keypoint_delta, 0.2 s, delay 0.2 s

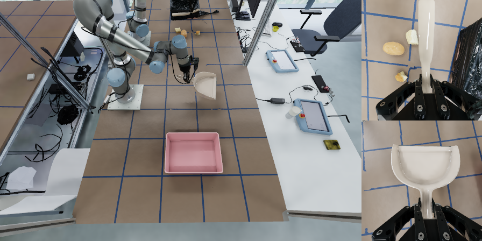R 47 845 794, 20 98 -2, -14 0 -99, 30. L 93 851 1696, -1 100 0, -15 0 99, 25. Camera 998, -1 88 48, 100 1 0

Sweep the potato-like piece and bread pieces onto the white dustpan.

R500500500496500470504500530 L493502541502499475499499525
